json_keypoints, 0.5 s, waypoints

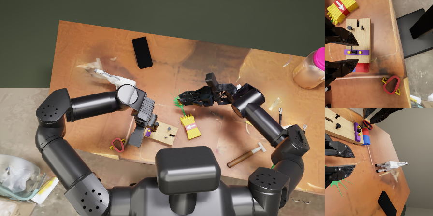R 475 -49 105, 9 87 -49, 93 -26 -27, 18. L 326 110 121, 0 -1 -100, 34 94 -1, 34. Camera 13 58 1315, 32 -1 -95, -1 -100 1
{"right": {"points": [463.7, -153.1, 163.7, 457.2, -44.3, 109.9, 492.8, -54.1, 99.6]}, "left": {"points": [325.7, 111.1, 240.9, 335.1, 135.0, 120.6, 316.5, 84.1, 121.2]}}

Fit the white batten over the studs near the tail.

{"right": {"points": [523.3, -291.8, 152.9, 541.3, -233.5, 47.7, 565.3, -263.7, 42.3]}, "left": {"points": [325.5, 111.3, 240.9, 335.4, 135.8, 120.6, 316.2, 83.2, 121.3]}}
